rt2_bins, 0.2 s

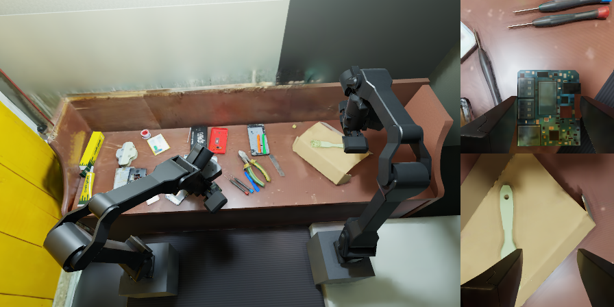R 312 -355 159, -6 -17 -98, -98 20 2, 41. L 216 96 66, 22 -34 -92, -82 -57 2, 42. Camera -138 41 854, 52 -2 -85, -7 -100 -2

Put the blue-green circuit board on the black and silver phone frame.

0 128 128 128 128 128 128 136 139 163 119 128 128 146 255
